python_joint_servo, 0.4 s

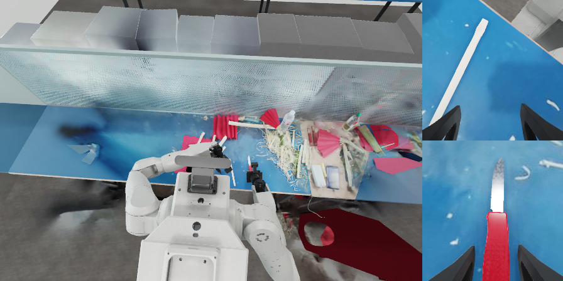R joints 34 -26 -1 122 -25 -41 -5, 386 -289 17, 70 9 -71, 14 -99 1, 42. L joints 41 27 -72 -103 -19 14 82, 367 -98 72, -30 -29 -91, -61 79 -5, 58. Camera -85 -45 1314, 47 3 -88, 6 -100 0
right.servo_j([0.593, -0.452, -0.016, 2.133, -0.441, -0.715, -0.096])
right.gripper.move(0.042)
left.servo_j([0.713, 0.469, -1.250, -1.799, -0.337, 0.253, 1.434])
left.gripper.move(0.058)

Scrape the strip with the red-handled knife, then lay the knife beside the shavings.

right.servo_j([0.590, -0.467, -0.007, 2.128, -0.462, -0.706, -0.112])
right.gripper.move(0.025)
left.servo_j([0.729, 0.476, -1.269, -1.802, -0.327, 0.261, 1.424])
